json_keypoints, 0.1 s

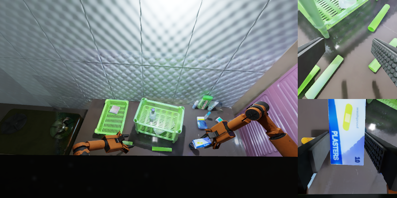R 294 -329 184, -5 26 -96, 99 17 0, 47. L 314 114 136, 33 -54 -77, -85 -52 0, 66. Base. Camera 57 0 944, 59 0 -81, 1 -100 0
{"right": {"points": [299.7, -360.0, 300.0, 260.9, -334.4, 184.3, 327.3, -323.3, 184.1]}, "left": {"points": [274.4, 179.2, 228.3, 277.8, 91.3, 136.0, 351.1, 136.5, 135.9]}, "base": [0.0, 0.0, 0.000]}

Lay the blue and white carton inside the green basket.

{"right": {"points": [290.1, -334.1, 303.9, 251.8, -309.7, 188.2, 315.0, -296.8, 188.0]}, "left": {"points": [255.0, 166.6, 234.3, 254.2, 77.6, 143.2, 329.3, 118.2, 142.9]}, "base": [-0.1, 0.0, 0.000]}
